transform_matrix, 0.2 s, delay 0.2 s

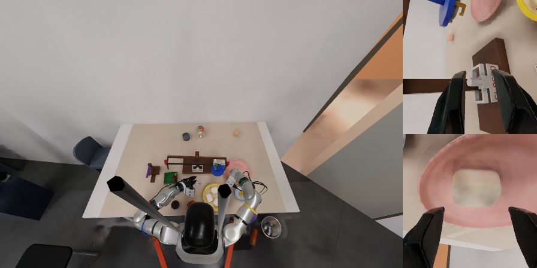R 382 -247 59, 36 -30 -88, 67 75 2, 62. L 298 47 156, 60 -71 -37, -46 7 -88, 25. Camera -71 -6 1077, 63 2 -78, 3 -100 0
right matrix: -0.652 0.665 0.364 0.382 0.595 0.746 -0.299 -0.247 -0.471 0.021 -0.882 0.059; gripper: 0.062
left matrix: -0.654 -0.462 0.599 0.298 -0.699 0.067 -0.712 0.047 0.289 -0.884 -0.366 0.156; gripper: 0.025

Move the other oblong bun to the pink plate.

right matrix: -0.574 0.790 0.215 0.345 0.790 0.604 -0.108 -0.223 -0.215 0.108 -0.971 0.073; gripper: 0.063
left matrix: -0.653 -0.464 0.599 0.298 -0.700 0.067 -0.711 0.047 0.290 -0.884 -0.368 0.156; gripper: 0.026
